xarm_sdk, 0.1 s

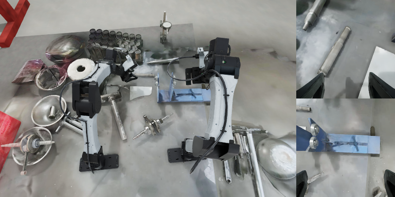R 275 -282 302, 47 -2 -88, -3 -100 1, 98. L 491 18 89, 22 -71 -67, -95 -31 2, 59. Camera -116 -34 873, 48 -2 -88, -9 -100 -2
right.set_servo_cartesian([274.7, -282.0, 301.9, 179.5, -28.0, -1.3])
right.set_gripper_position(850)
left.set_servo_cartesian([491.4, 17.9, 88.9, 178.6, -47.9, -71.0])
left.set_gripper_position(512)

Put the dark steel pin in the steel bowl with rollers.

right.set_servo_cartesian([274.6, -281.9, 302.0, 179.5, -28.0, -1.3])
left.set_servo_cartesian([513.1, 16.6, 56.5, 179.0, -49.5, -76.5])
left.set_gripper_position(516)
